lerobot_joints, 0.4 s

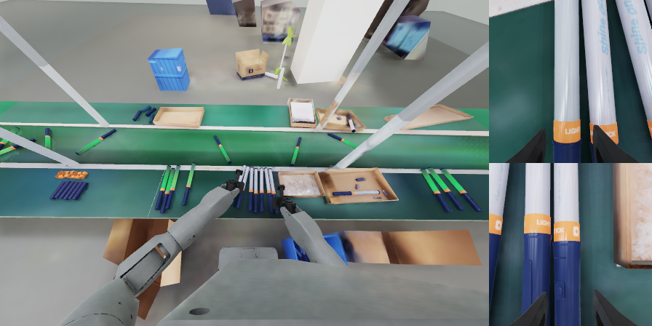R joints 14 -19 22 99 -39 -44 -30, 431 -163 59, 49 3 -87, 4 -100 -1, 35. L joints 11 27 -46 -86 54 41 -30, 528 89 61, 47 -13 -87, -28 -96 0, 35. Torso joints -125. Base. Head 0 57. Camera 158 59 914, 54 -1 -84, 0 -100 2
{"right_j1.pos": 13.7, "right_j2.pos": -19.2, "right_j3.pos": 21.9, "right_j4.pos": 98.6, "right_j5.pos": -39.2, "right_j6.pos": -44.0, "right_j7.pos": -30.1, "right_grip.pos": 39, "left_j1.pos": 11.3, "left_j2.pos": 27.1, "left_j3.pos": -46.4, "left_j4.pos": -86.0, "left_j5.pos": 54.0, "left_j6.pos": 40.8, "left_j7.pos": -30.0, "left_grip.pos": 39, "t1.pos": -124.7, "forward.pos": 0.0, "left.pos": 0.0, "turn_left.pos": 0.0, "pan.pos": 0.3, "tilt.pos": 56.9}

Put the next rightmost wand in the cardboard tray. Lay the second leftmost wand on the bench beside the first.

{"right_j1.pos": 11.8, "right_j2.pos": -21.3, "right_j3.pos": 25.3, "right_j4.pos": 96.7, "right_j5.pos": -43.0, "right_j6.pos": -42.2, "right_j7.pos": -31.5, "right_grip.pos": 39, "left_j1.pos": 13.1, "left_j2.pos": 27.1, "left_j3.pos": -47.8, "left_j4.pos": -82.8, "left_j5.pos": 55.6, "left_j6.pos": 39.3, "left_j7.pos": -28.9, "left_grip.pos": 39, "t1.pos": -124.7, "forward.pos": 0.0, "left.pos": 0.0, "turn_left.pos": 0.0, "pan.pos": 0.2, "tilt.pos": 56.9}
